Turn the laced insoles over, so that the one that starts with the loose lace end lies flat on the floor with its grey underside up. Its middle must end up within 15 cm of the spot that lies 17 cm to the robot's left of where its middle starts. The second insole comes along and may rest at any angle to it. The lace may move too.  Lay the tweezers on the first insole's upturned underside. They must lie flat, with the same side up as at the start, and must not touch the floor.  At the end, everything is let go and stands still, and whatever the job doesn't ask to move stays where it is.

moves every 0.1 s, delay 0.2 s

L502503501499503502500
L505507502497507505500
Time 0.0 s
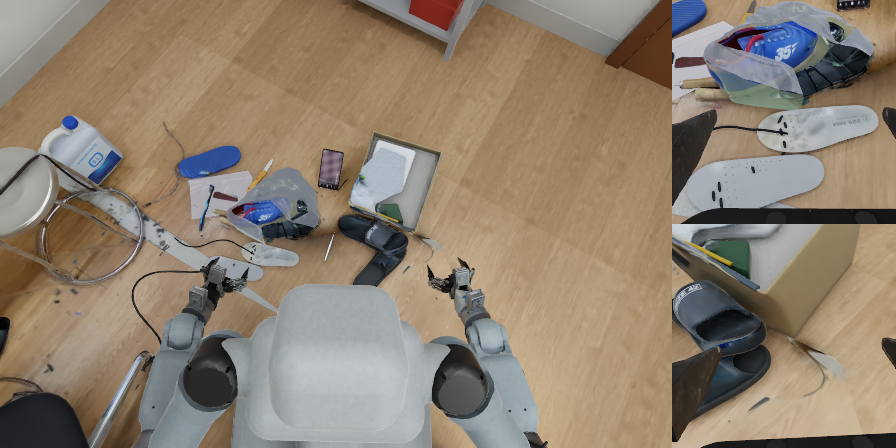C572 R588812322482555581597498523102e605725179 L422813320526559577595500468102e403730181

L510514506494514510500
L515519508492520513500
L517521510491524515500
L517523510491524516500
L517523511491524516500
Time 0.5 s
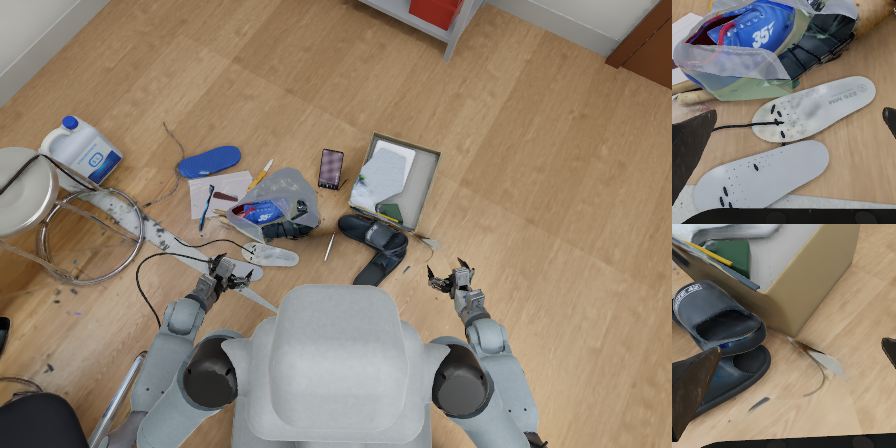C572 R588812322482555581597498523102e605725179 L427820322532570564584510447102e393730192

L518523510490525515500
L517523511491525516500
L516523512491524516500
L518523511490524516500
L516522513491524516500
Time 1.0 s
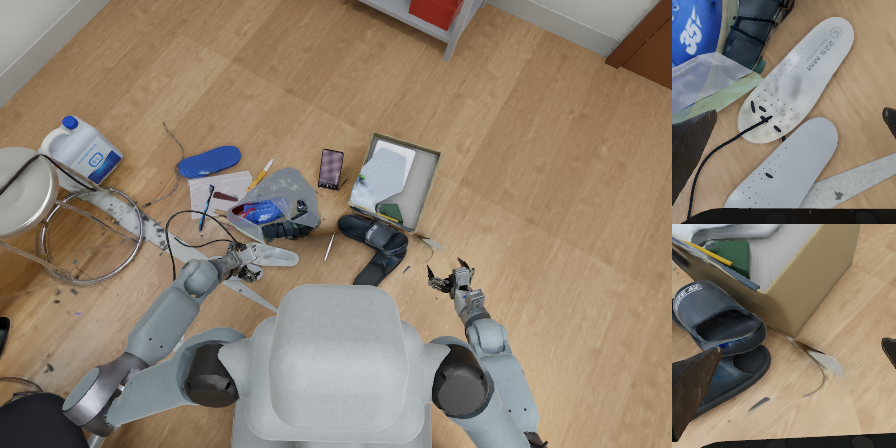C572 R588812322482555581597498523102e605725179 L436832326531589535549517414102e377732223

L517523514491524516500
L517525513491524516500
L516529515491523515500
L514535514491523515500
L508539512494515511500e535523535
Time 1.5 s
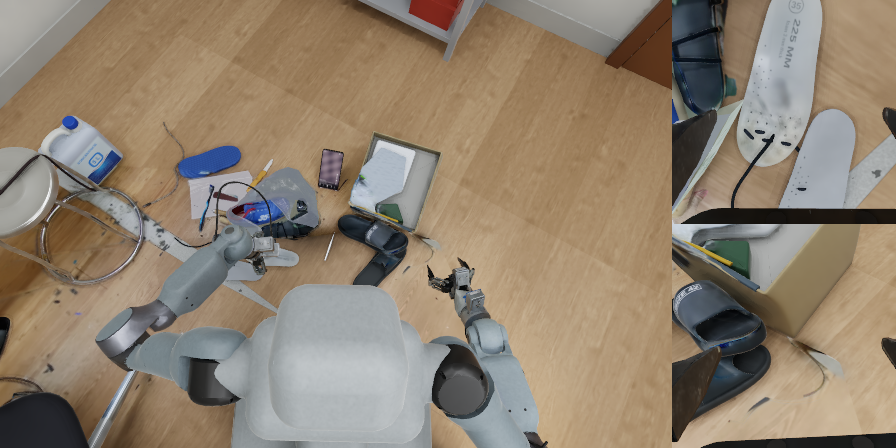C572 R588812322482555581597498523102e605725179 L446847331511599506499506400102e384743255

L502541510497506505500e529521517
L496532503498501502500
L495521502
L497509503
L498503501
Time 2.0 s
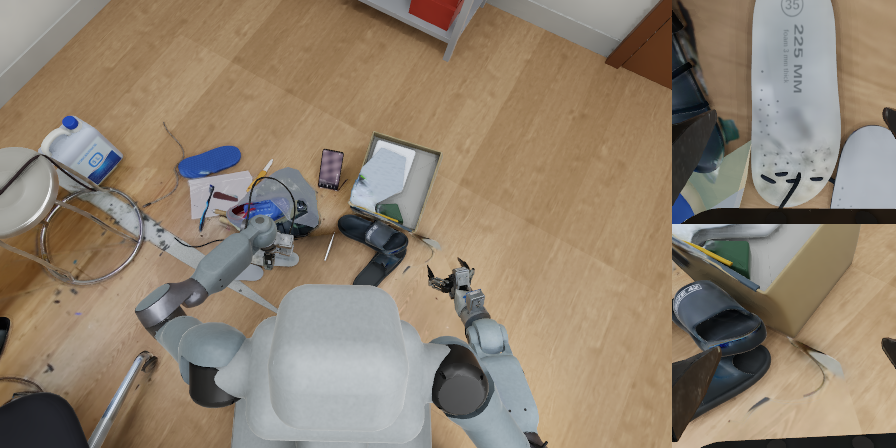C572 R588812322482555581597498523102e605725179 L448862334502600499485499401102e396752268

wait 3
L500503500
L500506500
L501506499
L501506499
L501507499500499501500
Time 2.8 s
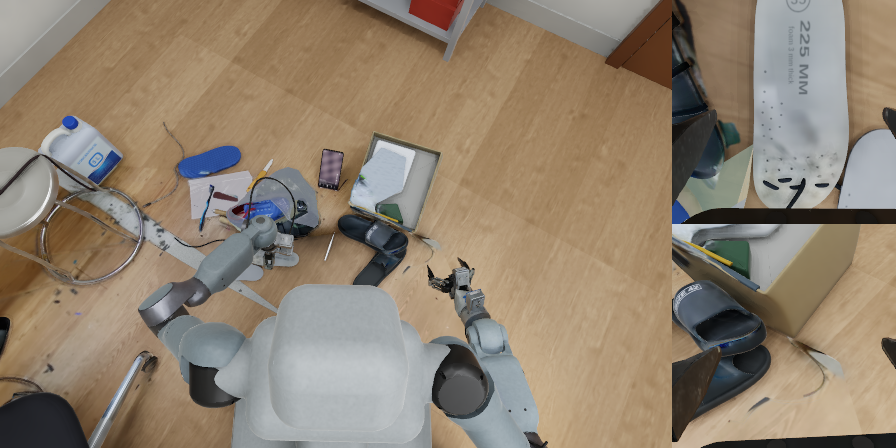C572 R588812322482555581597498523102e605725179 L448864335501600499485500401102e397753269

L500507498
L500507497
L500508498
L501507498e506507495
L501507498e506507494
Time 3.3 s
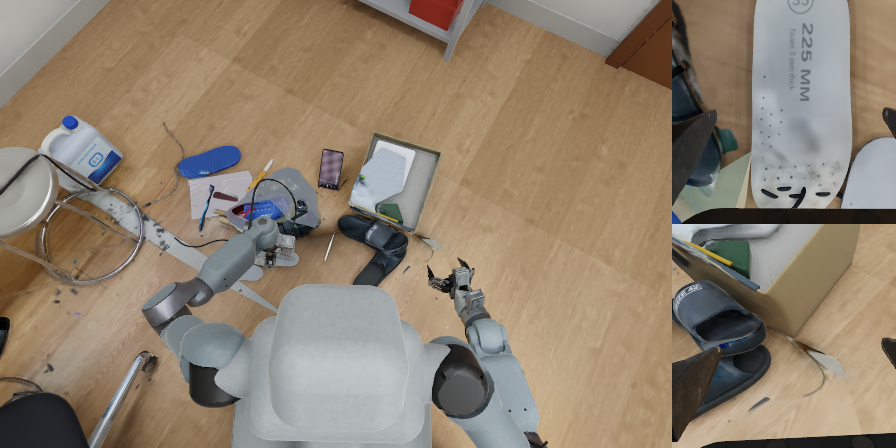C572 R588812322482555581597498523102e605725179 L449867335501600500486500401102e399754269

L501507497
L500506499
L499506499
L500507499
L500507499
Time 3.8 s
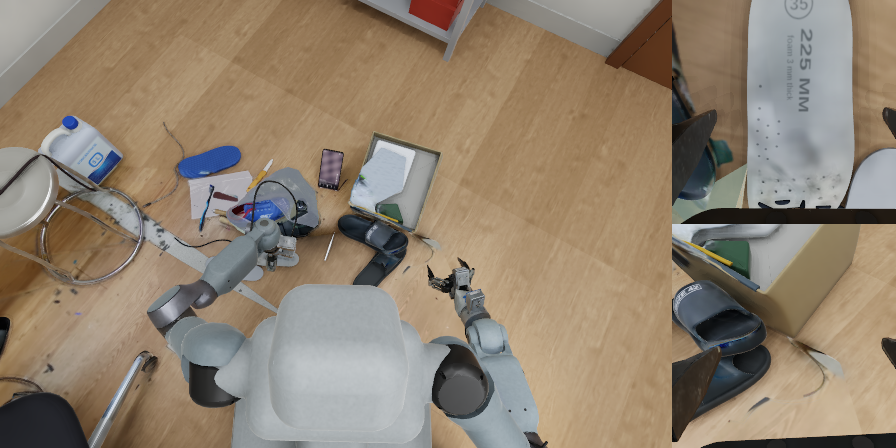C572 R588812322482555581597498523102e605725179 L449870335501600499485500401102e402756268

L500507499
L499507499
L499506498
L499506498
L500506498
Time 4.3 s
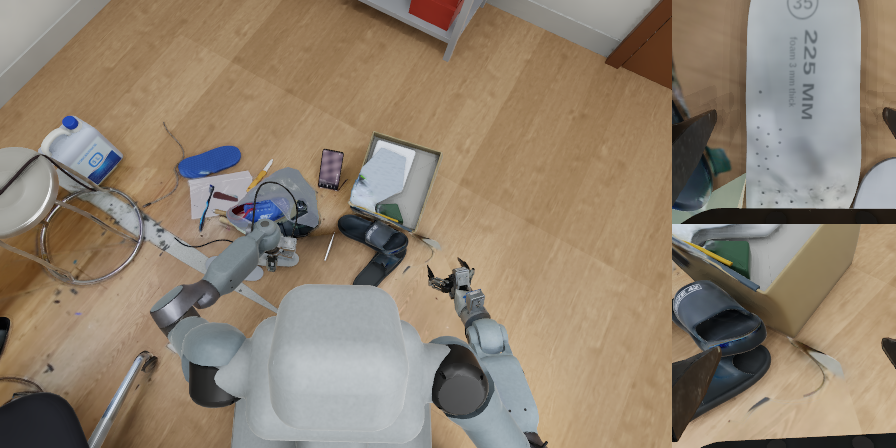C572 R588812322482555581597498523102e605725179 L449873335501600500486500401102e403757268

L500506498e505505496
L500506499e505505496
L500506498
L499505499
L500500500
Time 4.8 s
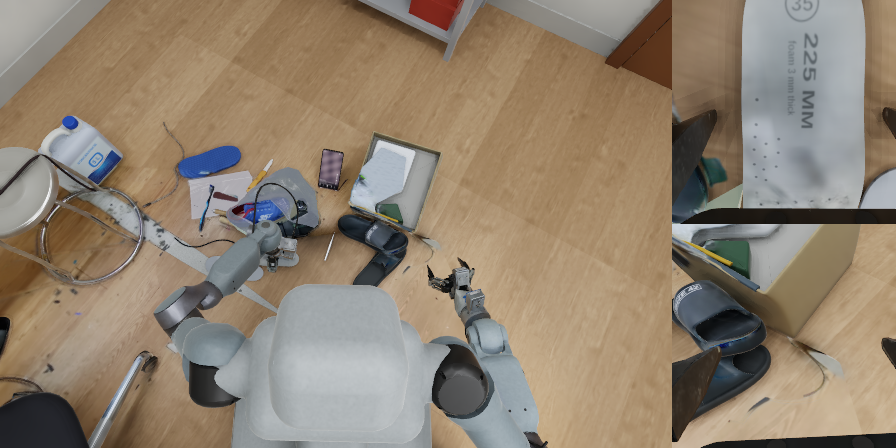C572 R588812322482555581597498523102e605725179 L449875335501600499485500401102e405758267

L500500500
L500499500
hold
hold
hold
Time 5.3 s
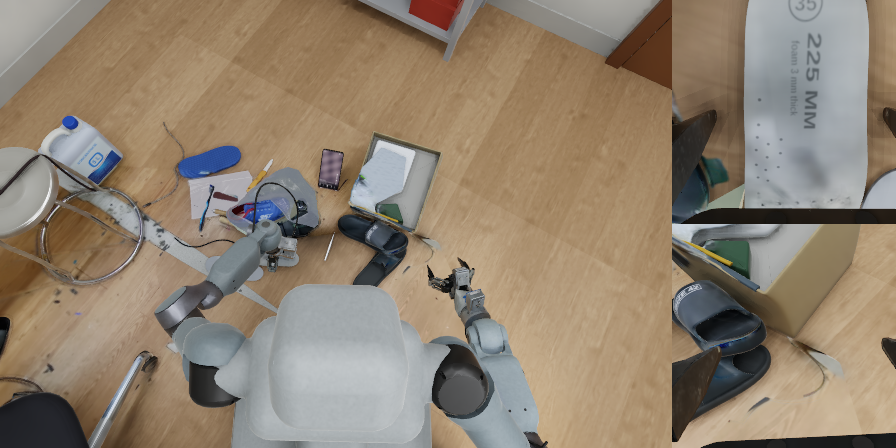C572 R588812322482555581597498523102e605725179 L449875335501600499486499401102e405758267

L500496498
L499492496
R491500498500498502500 L499494497500500500480
R482499496499496504500 L500498498500500499480
R462498491498492509492 L500500499500500499462
R446497488497488512492 L500500499500500500473
R437496486497486514488 L500500500500500500477
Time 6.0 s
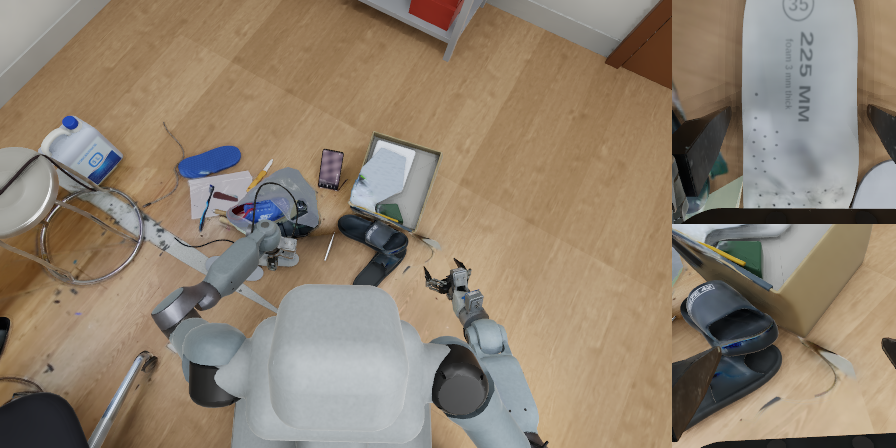C572 R581812320474555579596505528100e606725180 L449873334501600499485500401077e403758266

R435496486497485514492 L500500500500500500484
R435495486497485514489 L501498492500500500484
R435495486497486515492 L501497486500500500484
R435496485497486515489 L501489471502500499490
R436498485497486514493 L502481462503500499490
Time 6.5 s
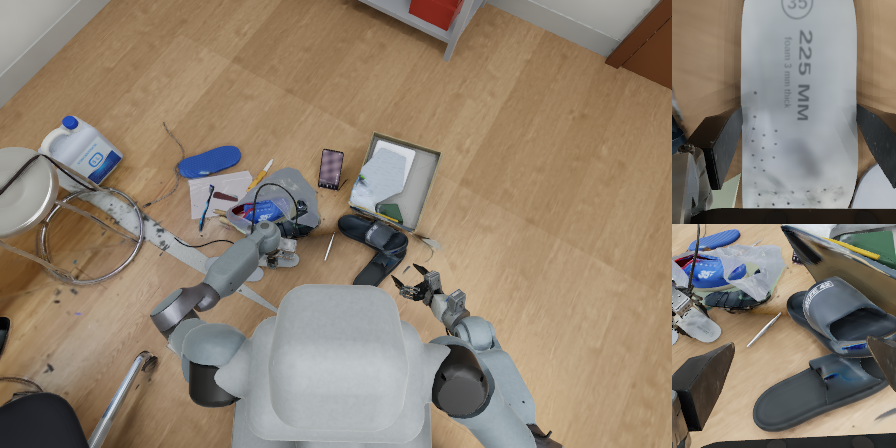C572 R551810313445550567583527548085e610726184 L449872333501600500485500401070e402757264

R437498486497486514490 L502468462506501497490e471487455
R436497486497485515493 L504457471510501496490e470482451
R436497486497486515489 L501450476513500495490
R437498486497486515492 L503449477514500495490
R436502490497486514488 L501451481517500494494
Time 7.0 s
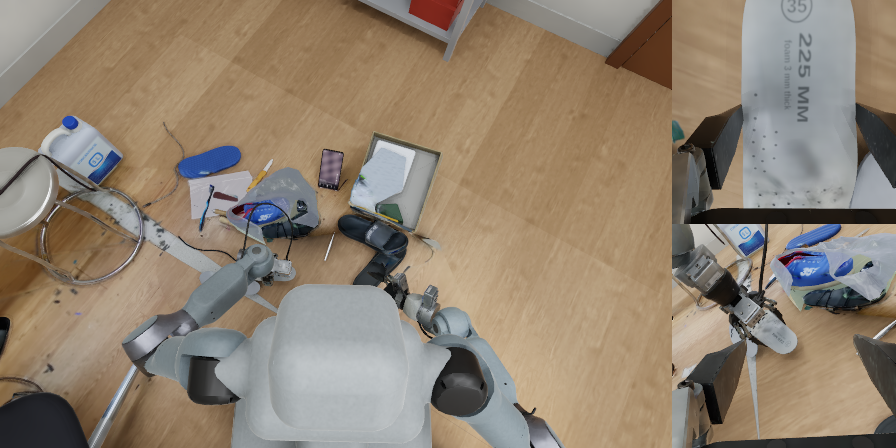C572 R517808304419535547558549565070e609738194 L448859318503599511486511402064e389750246

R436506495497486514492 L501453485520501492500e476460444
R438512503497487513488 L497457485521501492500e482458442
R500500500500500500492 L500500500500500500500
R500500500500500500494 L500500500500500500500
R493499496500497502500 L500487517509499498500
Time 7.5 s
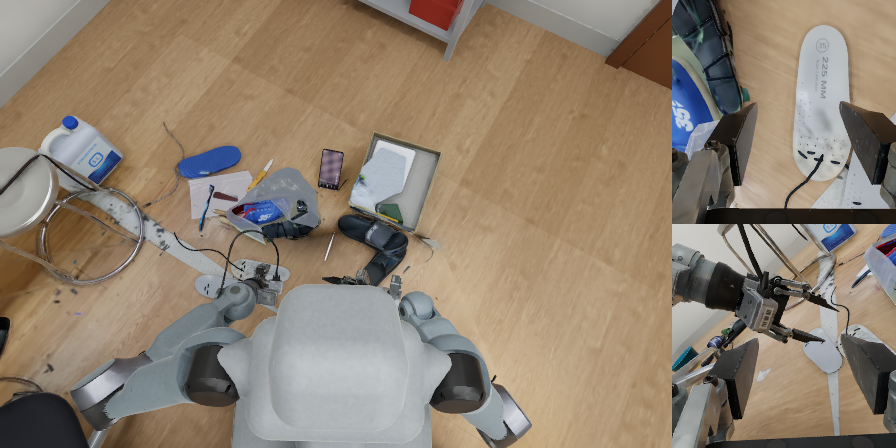C572 R489808301406517528533562571052e599755208 L447841308512593534487536407054e377733223

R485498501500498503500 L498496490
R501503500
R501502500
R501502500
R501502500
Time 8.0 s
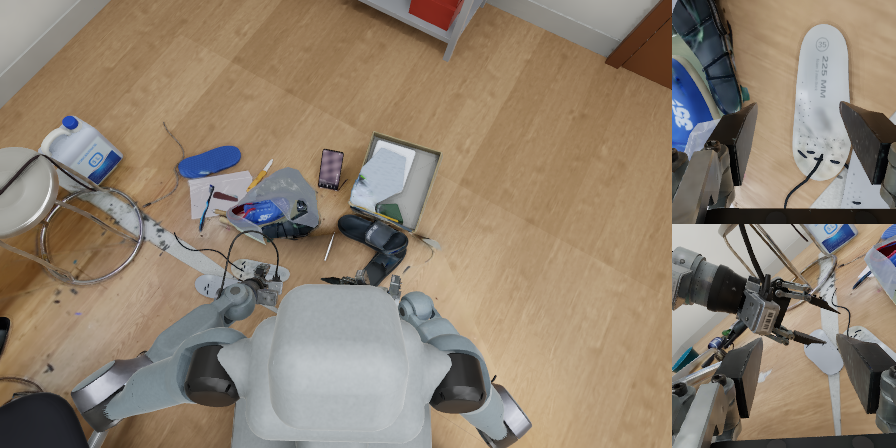C572 R487807300405515526530563572051e599755208 L447837312513590542489543410054e377733222

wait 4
R509501501500500500495 L500500500500500500540
R519502502500500500495 L500500500500500500540
R539505506 L500500500500500500534
R553507507 L500500500500500500515e507506491
R554509508 L499504502496500501468e510513495
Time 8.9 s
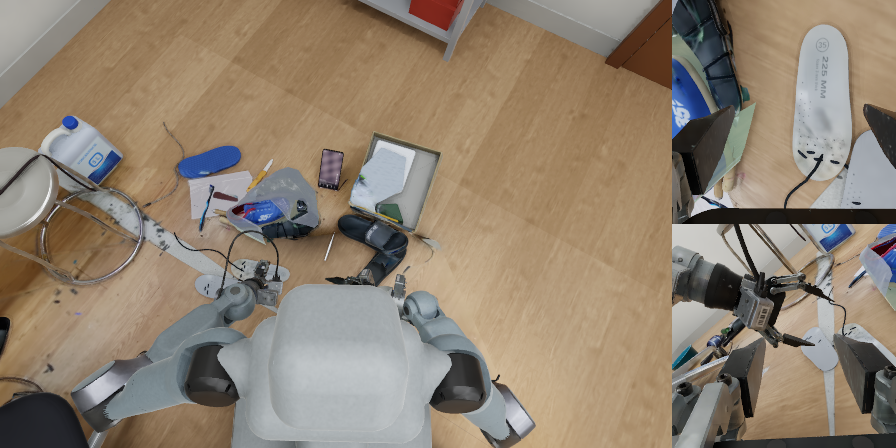C572 R493808300405515526529563572046e601754208 L447837312513590542489543410087e378734223

R546508507 L496508502492499502464
R530504505 L489514511485499505491
R520503504 L487522511477499507509
R508500501 L486529519477499508530e529541551
R503500501 L486537519478499508522e535539553
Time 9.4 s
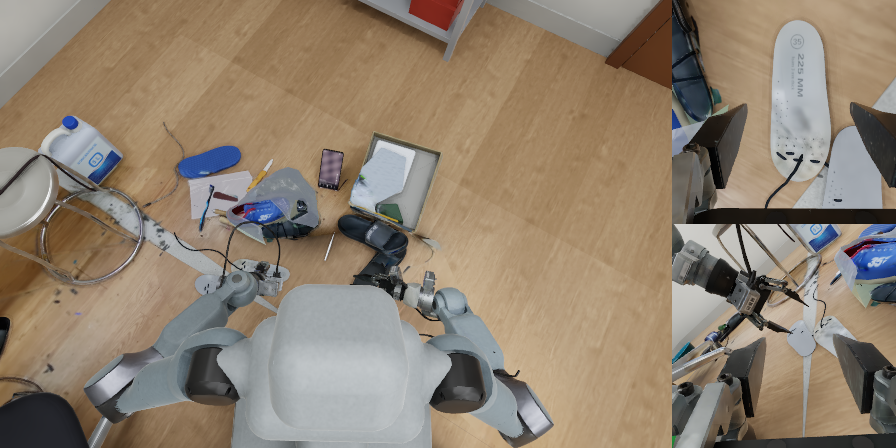C572 R514811303405516526530563572046e608749211 L445842311509597524488525404071e382741228

L490542514486498505515
R499498501 L492541513495499503500
R499498500 L495532502
R499498500 L497520501
L497509502
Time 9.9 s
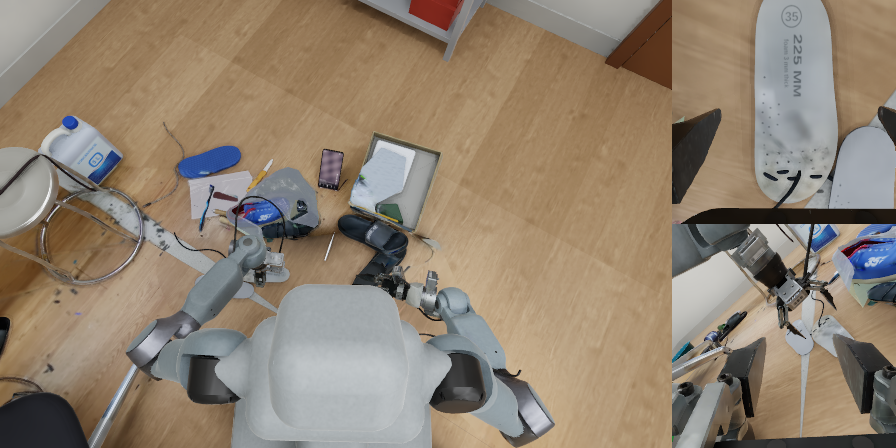C572 R515812304405516526530563572046e609749211 L442859318502600500488500401097e393755246

L499504500
hold
hold
hold
hold
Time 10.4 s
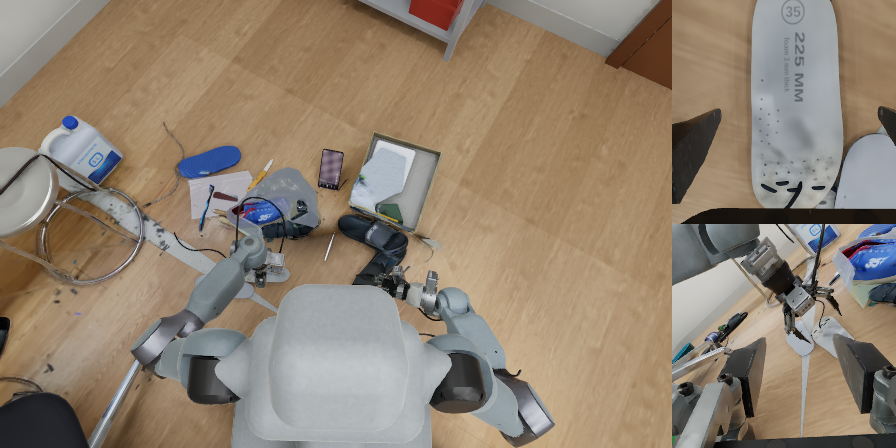C572 R515812304405516526530563572046e609749211 L441863319501600499488499401097e395756247

hold
L499504500500499500500
L499509500
L499515500500498500500
L499519500500497500500
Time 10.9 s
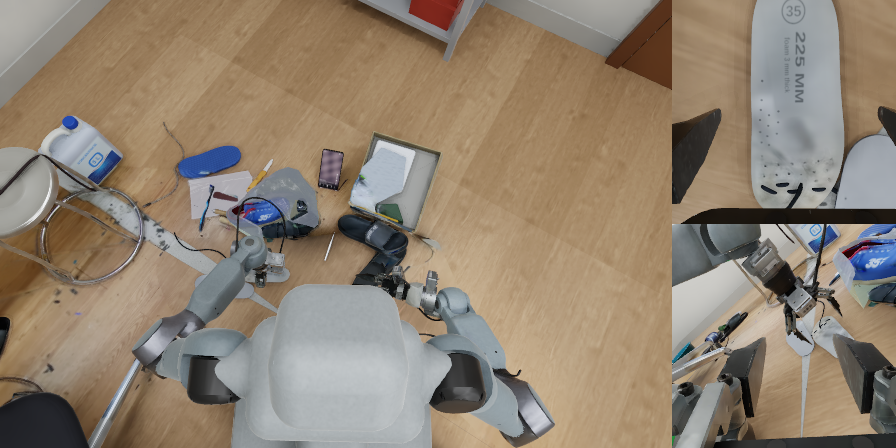C572 R515811304405516526530563572046e609749211 L441864319501600499489499401097e396757247

L499518499
L499516499
L499511499
L499507500
L499502501
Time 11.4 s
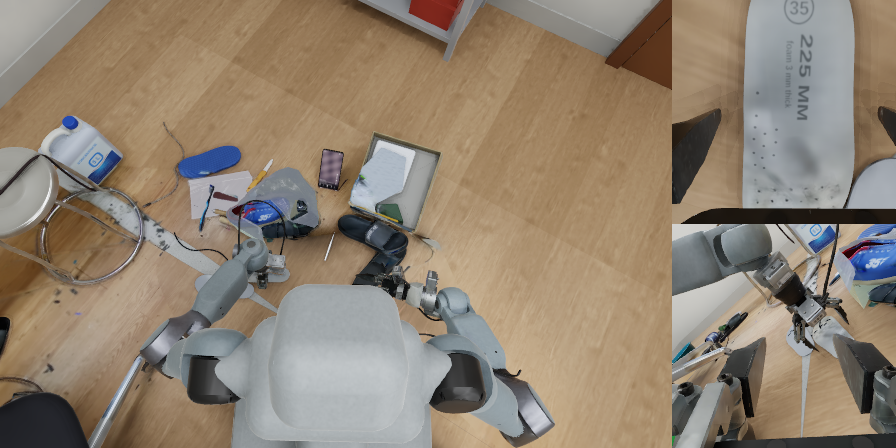C572 R515811304405516526530563572046e609749211 L441872319501600499492499400097e399759247

hold
hold
hold
L501500501501501500484
L502500502501501500484
L502500501500500500466
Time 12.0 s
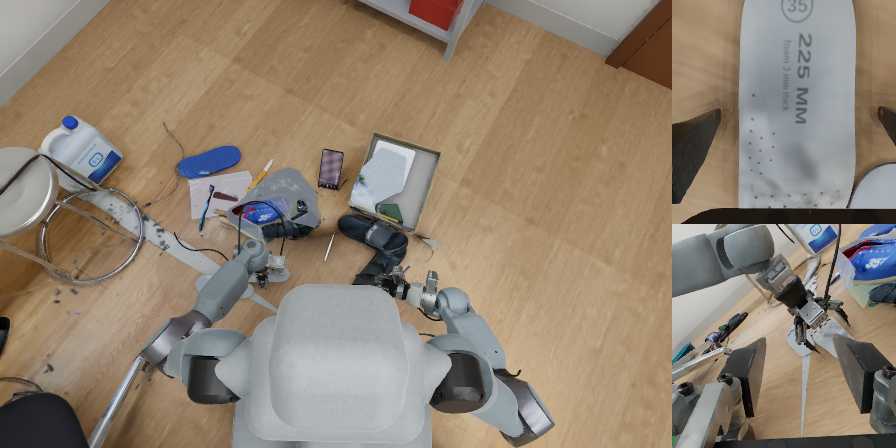C572 R515811304405516526530563572046e609749211 L441873319501600499492499400095e400759247

L501500500500500500475
L500500500500500500477
L500500499500500500485
L500500499500500500485
L500500499500500500485
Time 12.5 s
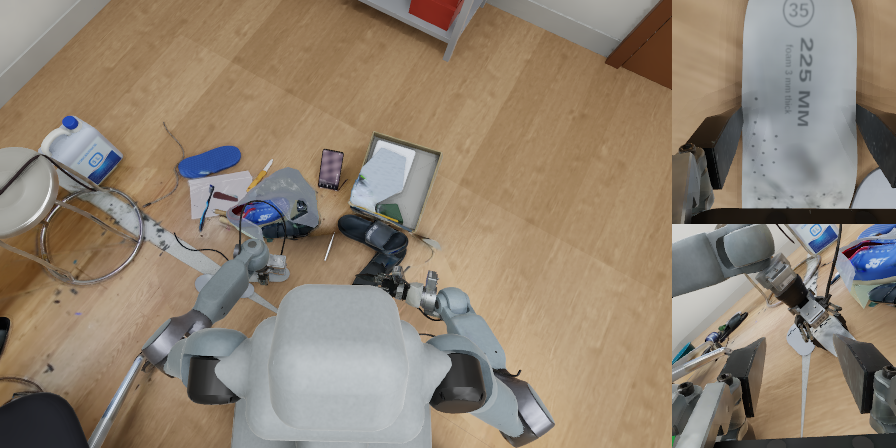C572 R515811304405516526530563572046e609749211 L441873319501600500491500400069e400759247

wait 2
L500496498
L500491498501500500490
L501477499505500499490
L502466499507500498490
L504456497508501497490
L505450498509501497490
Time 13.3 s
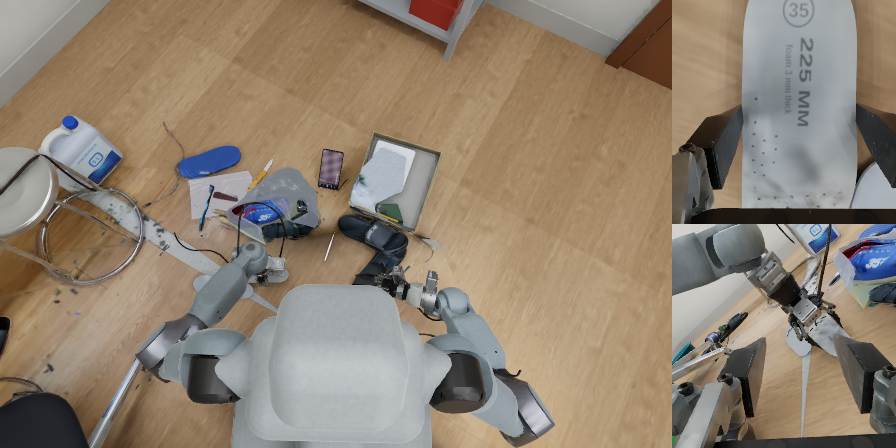C572 R515811304405516526530563572046e609749211 L441868318501600503491503400069e396757243

R493498498500499501506 L505449496513501496490e479477462
R485496496499498502506 L507450494516501494490e482474453
R466491491499495505509 L506456489518501494490
R453488489499493506506 L505460490520501494490
R444492492498493506500 L505464486520501494490
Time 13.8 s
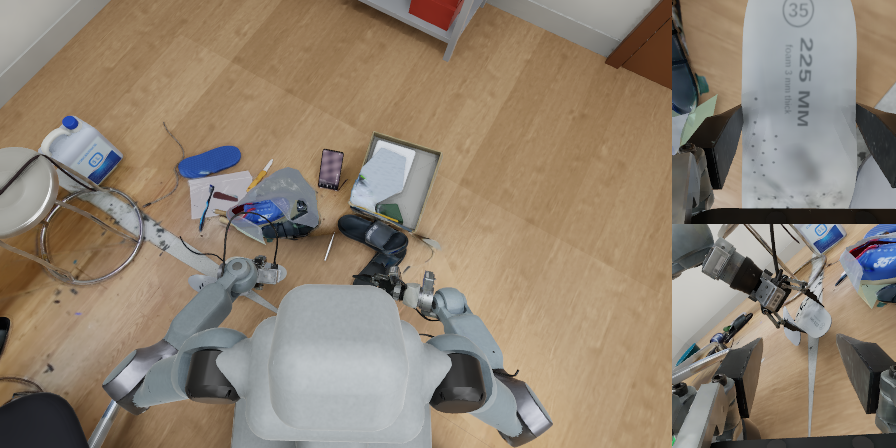C572 R511810302404514524527564572051e607751211 L442845316507597525491526404069e386745226

R443498498499494505500 L505465486520502494490e496462447
R444509506499496504494 L504466486519502494490e501463450
R447518511499498502494 L502467486518500494490
R457519511499499500491 L501472489515500496490
R465516509499499500495 L501478490513501497490
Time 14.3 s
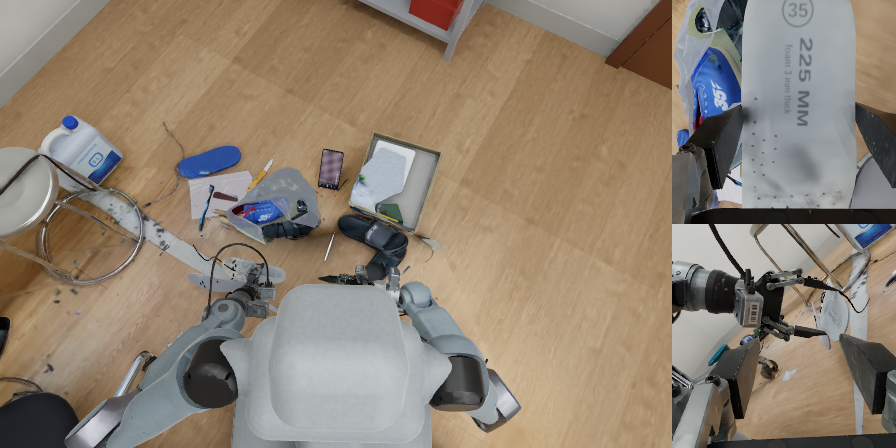C572 R483809300401505514514567573053e595761217 L444826311517579558494560420069e383727202

R478512507500499500495 L500485495509501497490
R486509505 L499492495505500498490
R495507503 L498496500
R498504501
R501503501 L499499502
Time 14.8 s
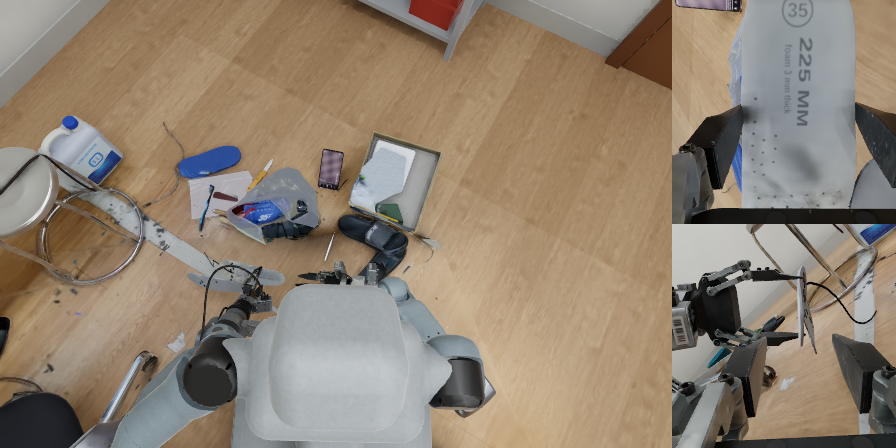C572 R469814303401504513512568573045e585768224 L445818307522567571496573432069e384717192

R501503500 L500499502
R501503500 L500499502
R501503500 L500499502
R501502500
hold
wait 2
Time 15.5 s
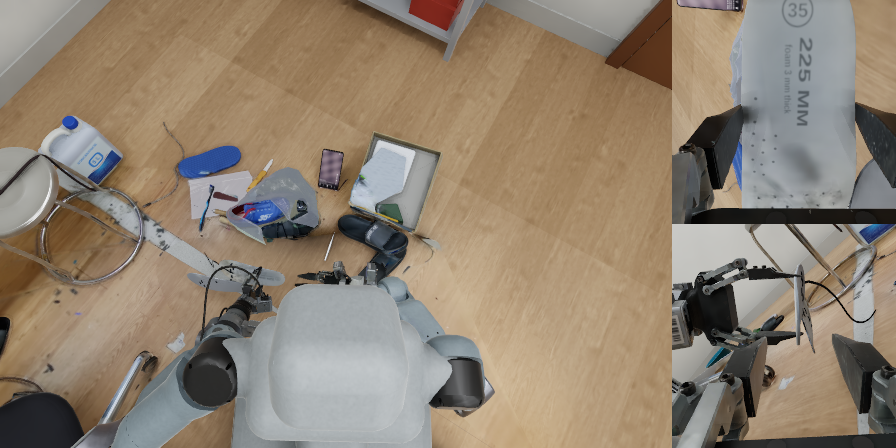C572 R469814303401504513512568573045e584768224 L445818308522567571496573432069e384717192

R493501501499500500495
R486502502499500500495
R473502503499500500488
R465502504499500500490
R465500504500500501483
R470500503500500500488e489505514
R480502503500500500489e497503513
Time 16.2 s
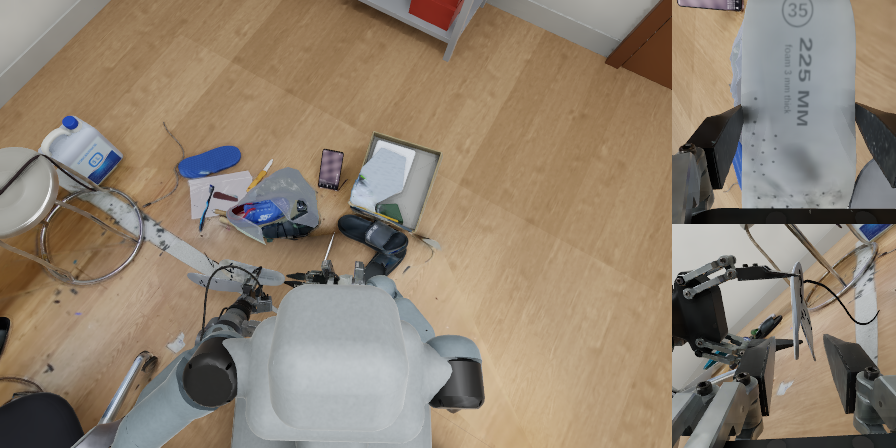C572 R456815305401505513513568572029e578770227 L445818308521567571496573432069e384717192

R487500501500499500494
R494501501499500500478
R496498500500500501481
R499499500500500501489e504499505
Re505499505
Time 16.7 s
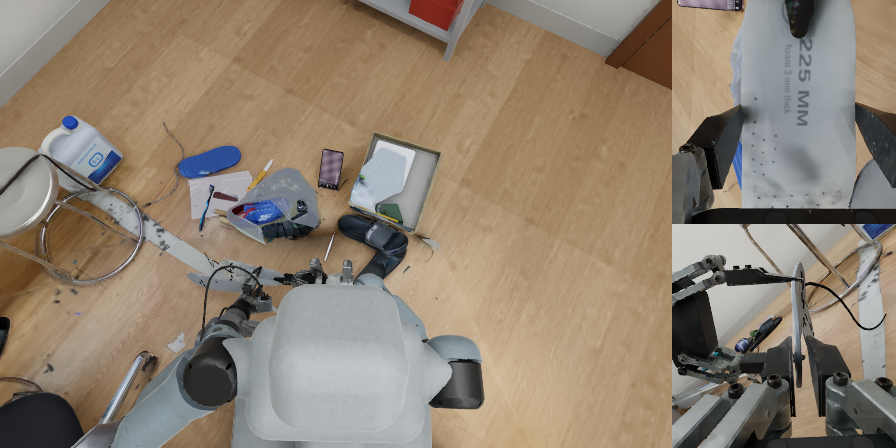C572 R451816306401505513513568572006e575772230 L445818308521567571496573432069e384717192

hold
hold
hold
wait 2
L500500499500500500521
R499500500 L500500499500500500521
